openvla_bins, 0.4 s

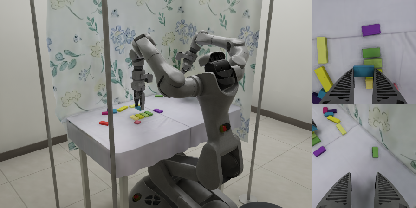R 151 -154 2269, -42 85 32, 1 -34 94, 70. L -105 14 2019, 0 94 35, 57 28 -77, 55. Camera 765, 0 -94 -34

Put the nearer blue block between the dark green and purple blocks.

128 128 128 128 128 128 151 177 127 145 129 116 124 85
